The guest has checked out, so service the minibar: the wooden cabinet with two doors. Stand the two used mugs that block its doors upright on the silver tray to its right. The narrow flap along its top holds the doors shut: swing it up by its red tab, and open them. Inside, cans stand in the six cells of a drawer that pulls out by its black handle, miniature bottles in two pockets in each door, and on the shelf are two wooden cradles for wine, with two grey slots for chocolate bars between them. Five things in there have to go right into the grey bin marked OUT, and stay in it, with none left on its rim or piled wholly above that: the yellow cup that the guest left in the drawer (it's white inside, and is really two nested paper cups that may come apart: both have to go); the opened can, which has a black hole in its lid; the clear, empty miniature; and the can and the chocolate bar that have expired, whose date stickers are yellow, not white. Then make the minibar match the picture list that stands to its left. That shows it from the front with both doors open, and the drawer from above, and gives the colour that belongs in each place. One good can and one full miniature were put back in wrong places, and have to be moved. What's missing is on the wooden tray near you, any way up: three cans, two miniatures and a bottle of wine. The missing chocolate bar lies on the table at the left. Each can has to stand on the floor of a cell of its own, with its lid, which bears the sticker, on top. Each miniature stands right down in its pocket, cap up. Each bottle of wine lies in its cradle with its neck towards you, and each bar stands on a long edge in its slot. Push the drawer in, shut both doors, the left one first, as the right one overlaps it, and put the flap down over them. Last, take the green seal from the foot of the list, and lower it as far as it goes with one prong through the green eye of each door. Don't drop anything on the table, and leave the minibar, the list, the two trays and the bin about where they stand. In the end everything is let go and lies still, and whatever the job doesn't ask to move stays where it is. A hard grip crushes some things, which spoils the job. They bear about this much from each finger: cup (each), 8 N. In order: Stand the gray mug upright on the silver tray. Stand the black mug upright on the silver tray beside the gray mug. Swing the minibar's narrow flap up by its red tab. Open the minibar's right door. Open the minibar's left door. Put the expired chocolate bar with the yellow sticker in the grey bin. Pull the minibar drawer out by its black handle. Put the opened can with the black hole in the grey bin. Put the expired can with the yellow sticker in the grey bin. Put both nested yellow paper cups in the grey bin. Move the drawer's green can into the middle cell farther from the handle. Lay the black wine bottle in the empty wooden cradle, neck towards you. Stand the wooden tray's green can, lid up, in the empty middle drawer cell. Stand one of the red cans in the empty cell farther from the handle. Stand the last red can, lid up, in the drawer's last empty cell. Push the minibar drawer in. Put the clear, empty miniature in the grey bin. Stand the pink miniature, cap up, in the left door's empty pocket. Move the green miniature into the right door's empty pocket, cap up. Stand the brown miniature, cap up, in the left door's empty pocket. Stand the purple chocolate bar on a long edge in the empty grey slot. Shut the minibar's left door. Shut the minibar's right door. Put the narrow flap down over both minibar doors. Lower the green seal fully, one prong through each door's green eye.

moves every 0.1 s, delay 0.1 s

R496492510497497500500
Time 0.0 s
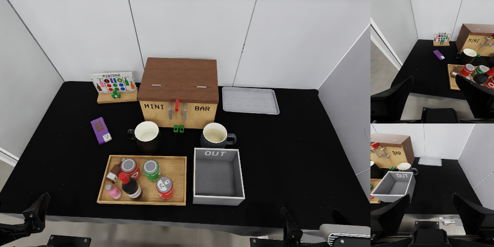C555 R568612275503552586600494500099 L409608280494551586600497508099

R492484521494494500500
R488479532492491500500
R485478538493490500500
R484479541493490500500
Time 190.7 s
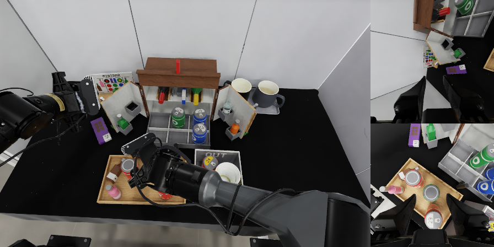C555 R474633309470587539580501560070 L430596343500566575520574435039

R499501499 L488504487498483479500
L489504487498483479500
L489504488498483479500
L489505488497483479500
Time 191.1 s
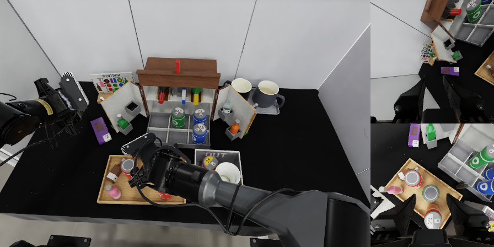C555 R474633309470587539580501560070 L426597339500567574546566440039

L490505488497483479500
L491506488498483479500
L492506488498483479500
L493506488498483479500
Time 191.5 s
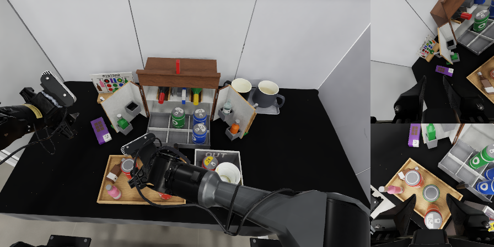C555 R474633309470587539580500560070 L422598335500569573569553450039

L494505489498483479500
L494505489498482480500
L494505489498482480500
L494506490498482480500
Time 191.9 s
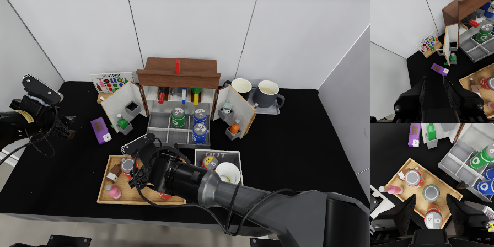C555 R474633309470587539580500560070 L419599332501570571586536464039

L495505490499484480500
L497504493499488485500
L498503494499489486500
L498503494499489486500
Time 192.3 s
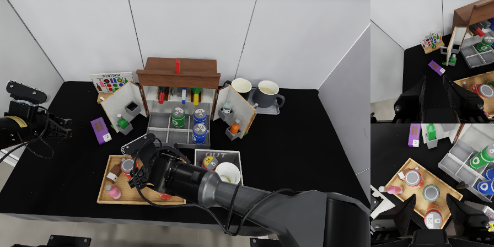C555 R474633309470587539580500560070 L416601329501571571596519478039

L498503494499489487500
L499504494499489486500
L499504494499489486500
L499502496500492489500
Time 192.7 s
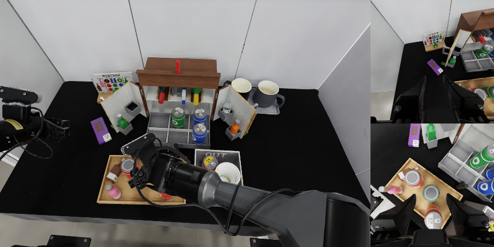C555 R474633309470587539580500560070 L415602327502571570599507490039

L501501498500495493500
L501500499500498496500
hold
hold
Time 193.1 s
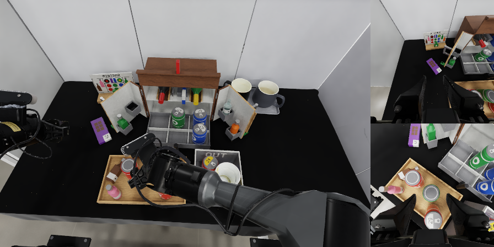C555 R474633309470587539580500560070 L415602326503571570600501495039

hold
hold
hold
hold
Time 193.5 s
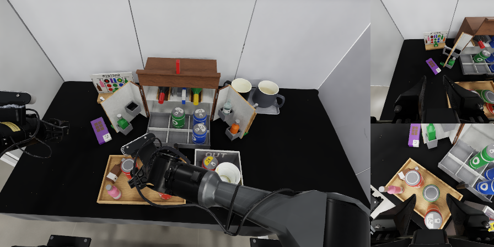C555 R474633309470587539580500560070 L415602326504571570600499496039

hold
R498509502
R497517504
R496523506
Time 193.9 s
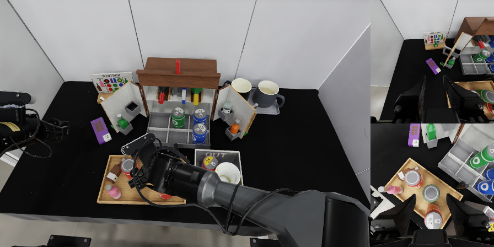C555 R474634309470587539580500560070 L415602326504571570600499496039

R496526506
R498525505
R499522506
R501514505
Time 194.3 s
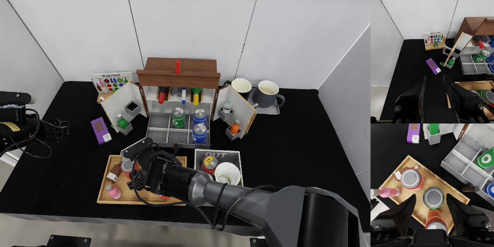C555 R472641310470587539579500561070 L415602326504571570600499496039

R503509504
R504505502499500500494
R504504502499500500494
R504504502499500500488
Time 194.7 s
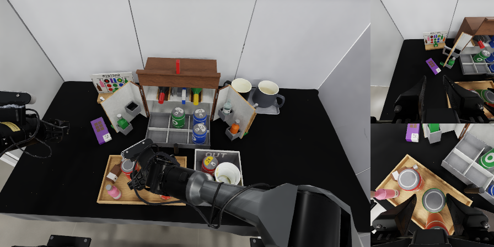C555 R471643311469587539579500561066 L415602326504571570600499496039

R504504501499501500488
R503503500499501500488
R502502500499500500488
R501500500500500500488
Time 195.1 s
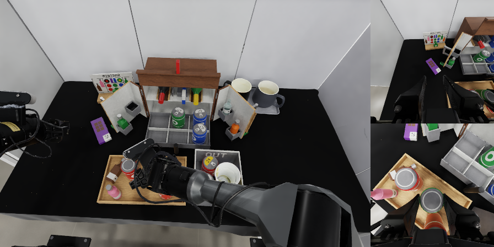C555 R472644311470587539579500561051 L415602326504571570600499496039

R500500500500500500488
R500500500500500500494
R500500500500500500494
R501491500500500500494
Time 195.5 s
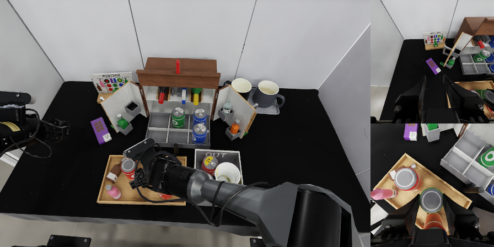C555 R472644311470587539579501561050 L415602326504571570600499496039

R501483500500500500504
R501477500
R500471501
R497473502
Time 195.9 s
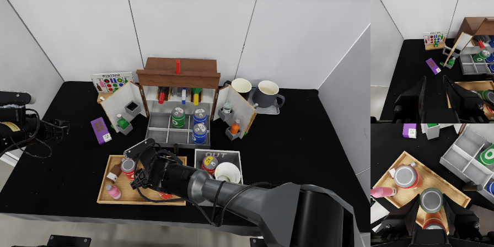C555 R473643310472589537580500561050 L415602326504571570600499496039

R496478503502500502500
R496484502502500502500
R497486502
R496486502502500502500
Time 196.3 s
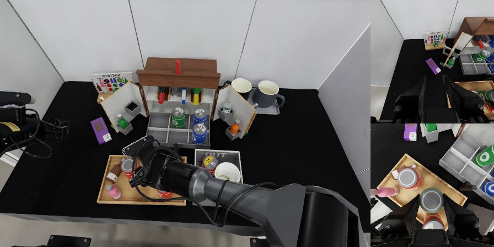C555 R473640310472589537580500560050 L415602326504571570600499496039

R496486502502499503500
R496488502502499502500
R497492501
R499496501
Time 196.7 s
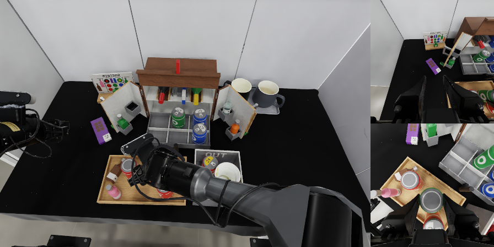C555 R473637311471588538580500561050 L415602326504571570600499496039

hold
hold
hold
hold
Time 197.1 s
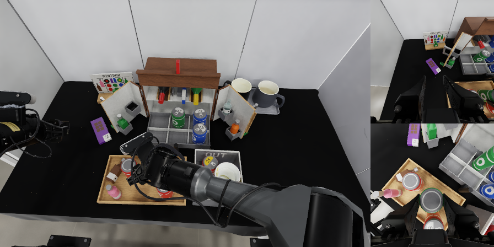C555 R472637311470587538579501561050 L415602326504571570600499496039

R505494508504501504500 L507502498498498494500
R509488517507501507500 L513505496497495488500
R509479523510501513500 L519507493495493482506
R507474525510502518500 L523509492494492478506
R501473520509501521500 L525510490493492477506
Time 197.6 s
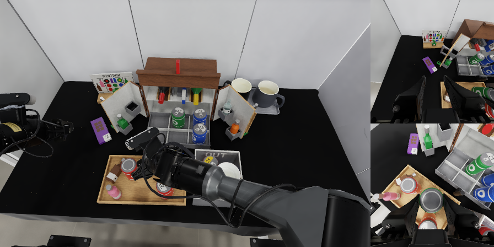C555 R474633315465583543579501561050 L417603326507572569599490500042

R496473514507501523500 L526510490492492476500
R491476507504500524500 L526508489492492477505
R489478502502500524500 L526507489492492477500
R488480498499500525500 L526506489491492477505
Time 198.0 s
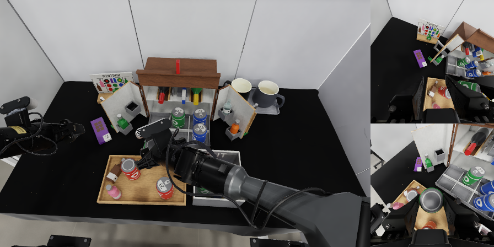C555 R474623320446567551578516560050 L425605322521574564592463512050

R488482496498500525500 L527505489491493477500
R490483495497499525500 L527504489490493477505
R491483494495499525500 L527503488490493477500
R493482494495499525500 L526502488490493477505
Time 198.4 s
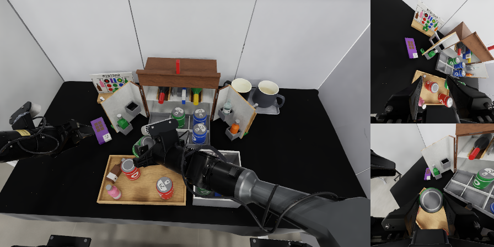C555 R470618319431552551572536560050 L433606320534573559579444524056

R494481493495499525500 L526501488489493477500
R497480494495499525500 L526499489489493477505
R500480494495500526500 L525498489488493478500
R503479495495500526500 L525497489488494478505
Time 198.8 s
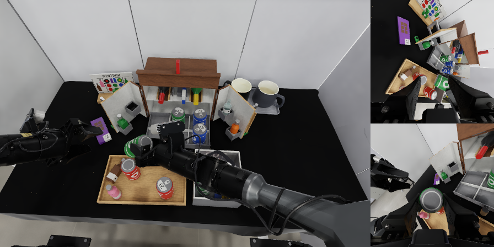C555 R468613317420536548560555559050 L440606317546570555560430538062

R505478496495500526500 L525496488488494478500
R508477496495499526500 L524494488488494478505
R511476495495499527500 L523493488487494478500
R514476495495499527500 L523492489487495478500
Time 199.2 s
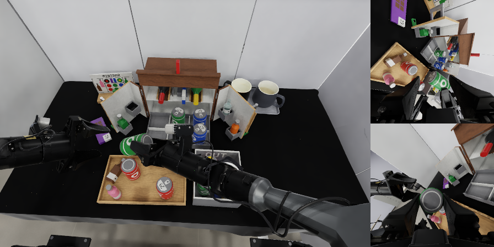C555 R469607315413517547544571555050 L447604314558564551539424551068

R517476494495499526500 L523492489487495478500
R518477495496499524500 L522490489487496478500
R518478495496498522500 L521489489486496478500
R513484497498499516500 L518489490487497480500
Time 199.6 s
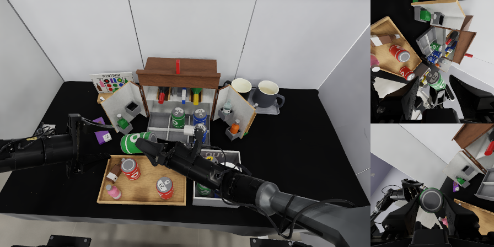C555 R473601313411497546524581553050 L453600312568555548517424563069

R508489499498500510500 L515491491489497483500
R504494499499500505500 L512493493491498486500
R503496501499500504500 L509495494492498489500
R503497501499500503500 L509495494493499490500
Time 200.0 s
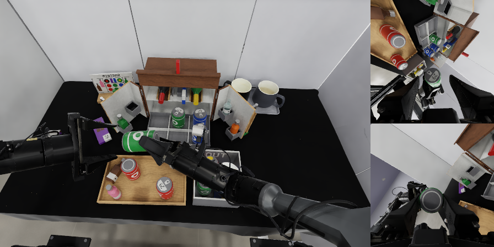C555 R475598312411490545517584552050 L457597310575548546502429571069

R503498501499501503500 L508495494493499491500
R502499501 L509495493493500491500
L508496494494500492500
L506499494495501495500
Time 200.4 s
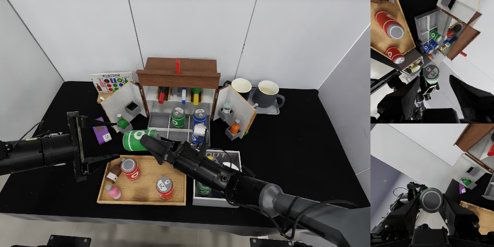C555 R476597313412488546515585551050 L459595309578543545494434575069

L504501495497501497500
L503502495498501498500
L503502496
L503502496
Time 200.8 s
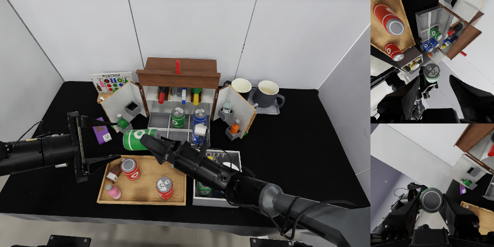C555 R476597313412488546515585551050 L459594309579542545491436576069

L503501497
L502501498
hold
hold
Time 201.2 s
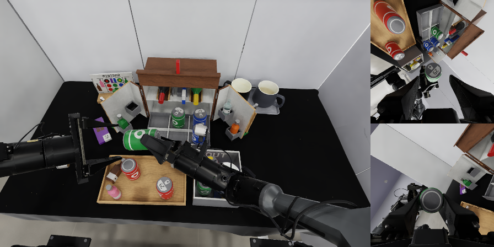C555 R476597313412488546515585551050 L460595308580542544491436577069

hold
L506504504
L512507507
L509507509
L508507513
L508508513500499501500
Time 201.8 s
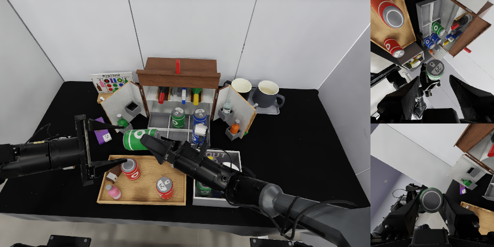C555 R476597313412488546515585551050 L464595307582540541493436577069

L509509512
L506507511
L504505511
L504505510
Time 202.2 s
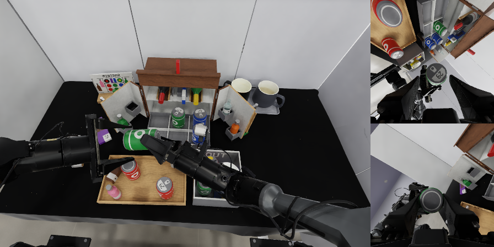C555 R476597313412488546515585551050 L467598309582541540493438578069

L505506510
L506506511
L505505510
L502504509
